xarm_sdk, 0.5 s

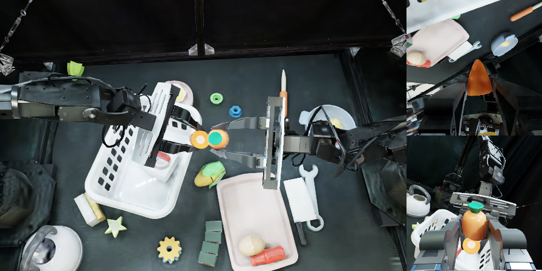R 14 -18 290, 15 99 -7, 88 -10 47, 29. L 56 17 208, 4 -69 -72, 86 -34 38, 26. Camera -226 4 791, 44 0 -90, -4 -100 -2
right.set_servo_cartesian([14.1, -17.5, 289.9, 98.5, -61.9, 164.0])
right.set_gripper_position(400)
left.set_servo_cartesian([56.3, 17.2, 208.2, 152.4, 35.3, 51.5])
left.set_gripper_position(354)

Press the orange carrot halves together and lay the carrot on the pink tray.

right.set_servo_cartesian([20.0, -6.9, 294.2, 90.4, -62.6, 168.5])
right.set_gripper_position(243)
left.set_servo_cartesian([46.5, 8.6, 238.2, 149.7, 38.9, 49.5])
left.set_gripper_position(212)
